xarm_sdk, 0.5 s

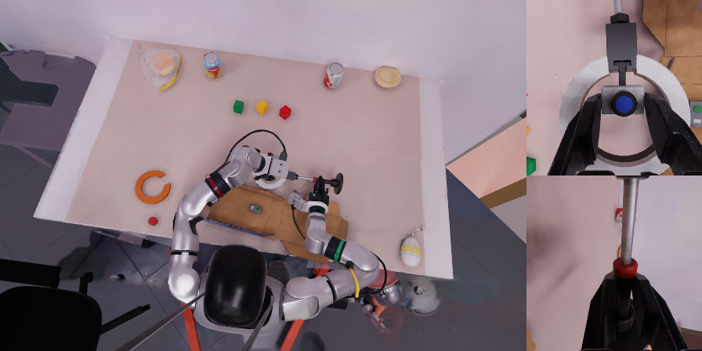R 367 -199 112, 97 -8 -23, 23 -2 97, 13. L 375 -52 127, 16 -49 -86, -96 13 -25, 38. Camera 2 -39 1057, 36 2 -93, 10 -99 2
right.set_servo_cartesian([367.4, -198.9, 112.3, 103.4, -0.3, 85.4])
right.set_gripper_position(136)
left.set_servo_cartesian([375.0, -52.1, 127.3, -163.7, -26.6, -105.1])
left.set_gripper_position(382)

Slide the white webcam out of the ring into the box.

right.set_servo_cartesian([365.4, -203.4, 105.4, 104.9, 0.5, 84.2])
right.set_gripper_position(0)
left.set_servo_cartesian([371.5, -51.7, 150.8, -162.6, -27.6, -105.5])
left.set_gripper_position(0)
